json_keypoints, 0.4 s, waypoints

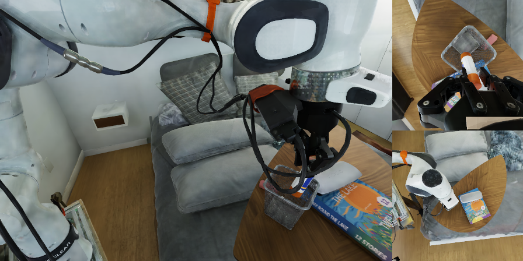R 501 -432 158, 10 -11 -99, 66 75 -2, 27. Camera 137 -507 451, 54 64 -55, 75 -66 -2
{"arm": {"points": [489.2, -419.0, 277.1, 485.9, -449.5, 158.8, 516.7, -414.2, 158.1]}}

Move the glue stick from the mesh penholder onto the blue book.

{"arm": {"points": [485.7, -417.7, 325.5, 489.9, -440.6, 207.3, 503.1, -425.6, 206.6]}}
